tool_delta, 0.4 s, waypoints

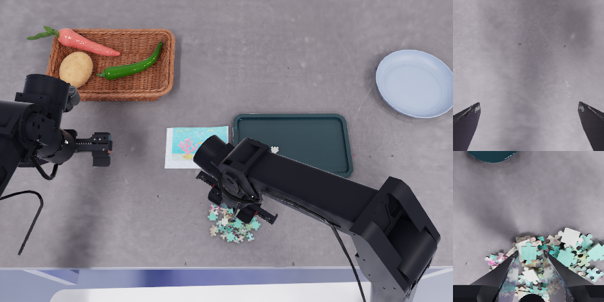R 24 824 242, -7 100 -1, 84 5 -54, 22. L -275 709 308, 0 97 24, 100 0 2, 87. Camera 848, 1 91 41, 100 -1 0

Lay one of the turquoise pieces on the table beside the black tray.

R501501503499501500499 L500500500500500500501
